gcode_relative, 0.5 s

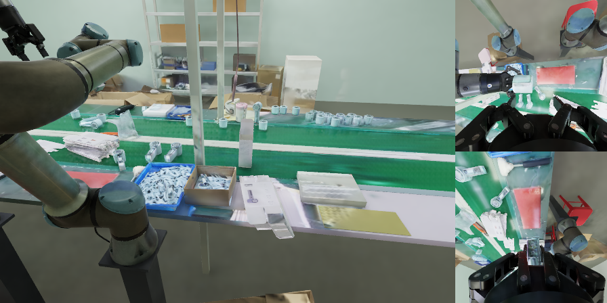R 300 39 398, 5 62 -79, -100 9 0, 30. L 321 129 544, 2 -36 -93, 7 93 -35, 88. Camera -525 -686 678, 87 12 -47, 14 -99 0

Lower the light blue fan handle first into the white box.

T1 G91 G1 X0.0 Y0.0 Z0.0 A0.0 B0.0 C0.0 S13.1
T2 G91 G1 X-6.5 Y-15.6 Z-7.7 A-0.4 B1.1 C-0.4 S87.6
